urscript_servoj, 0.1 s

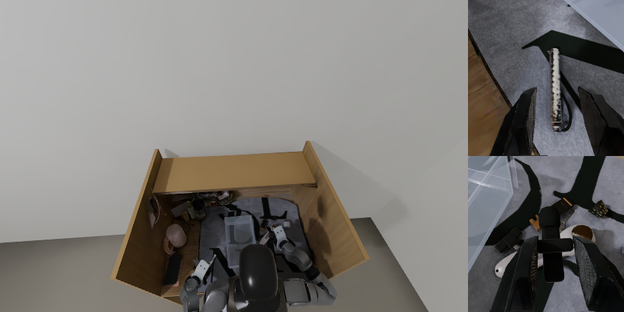R joints -9 -51 12 -36 61 46 -19, 288 -126 98, 76 33 -57, 42 -91 3, 28. L joints 47 22 31 -45 -8 23 -49, 132 218 69, 67 -30 -67, -49 -86 -10, 35. Camera -93 65 1111, 69 2 -72, 1 -100 -2
servoj([-0.1558, -0.8869, 0.2014, -0.6303, 1.0613, 0.7991, -0.3373]) # right
rq_move(170) # right
servoj([0.8201, 0.3885, 0.5387, -0.7853, -0.1325, 0.4027, -0.8565]) # left
rq_move(146) # left

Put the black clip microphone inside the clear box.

servoj([-0.3021, -0.8030, 0.2648, -0.6857, 1.1930, 0.9546, -0.5089]) # right
rq_move(255) # right
rq_move(145) # left
